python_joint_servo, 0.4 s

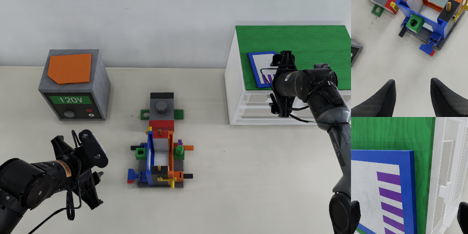R joints 4 102 -89 -1 46 93, 477 -266 242, 59 2 -81, -81 -1 -59, 99. L joints -27 60 -55 1 61 32, 227 192 256, 44 -19 -87, -78 -57 -27, 36. Camera 4 4 865, 51 0 -86, 1 -100 0
right.servo_j([0.067, 1.772, -1.561, -0.025, 0.804, 1.629])
right.gripper.move(0.099)
left.servo_j([-0.464, 1.044, -0.961, 0.016, 1.071, 0.563])
left.gripper.move(0.036)

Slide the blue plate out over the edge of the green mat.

right.servo_j([0.067, 1.778, -1.524, -0.026, 0.760, 1.631])
